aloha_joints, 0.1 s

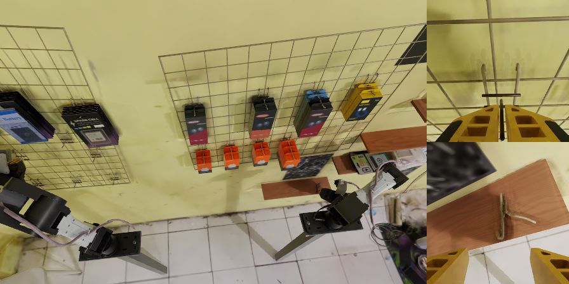R joints -63 190 75 41 -42 -36, 226 -597 -172, 68 13 -72, -22 -90 -37, 49. L joints 66 89 55 -7 55 44, 280 691 374, 92 6 -38, 0 -99 -14, 3. Camera -192 29 1144, 52 -3 -85, -10 -99 -2
[1.145, 1.562, 0.951, -0.116, 0.967, 0.773, 0.04, -1.100, 3.322, 1.303, 0.707, -0.727, -0.635, 0.52]

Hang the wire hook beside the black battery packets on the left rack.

[1.137, 1.581, 0.941, -0.078, 0.950, 0.757, 0.00, -1.100, 3.323, 1.303, 0.707, -0.727, -0.635, 0.53]
